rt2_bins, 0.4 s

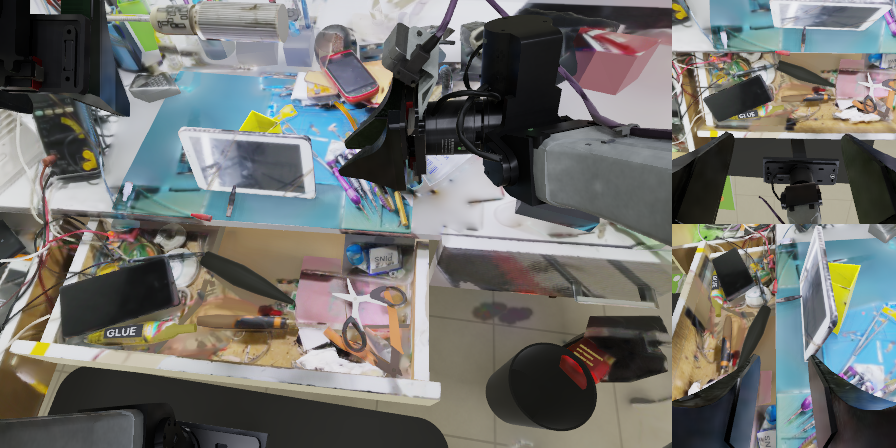R 351 53 152, 0 99 -15, 99 -1 -10, 39. L 273 277 316, 48 1 -88, 2 -100 0, 87. Camera 52 4 566, 44 12 -89, 13 -99 -7

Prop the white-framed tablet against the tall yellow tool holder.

0 128 128 128 128 128 128 139 128 128 128 128 128 128 0
